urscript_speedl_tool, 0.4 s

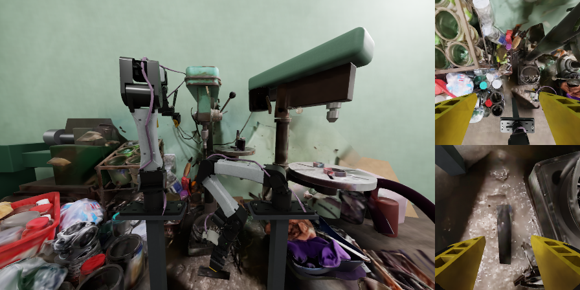R -15 579 519, -47 88 8, 17 1 98, 70. L -273 -25 691, -2 89 46, 100 1 3, 94. Camera 655, 0 12 99, 100 0 0

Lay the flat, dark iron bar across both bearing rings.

speedl(in_tool([-0.003, -0.005, 0.008, 0.00, 0.01, 0.00]), a=5) # right
rq_move(67) # right
speedl(in_tool([0.000, 0.000, 0.000, 0.00, 0.00, 0.00]), a=5) # left
rq_move(0) # left
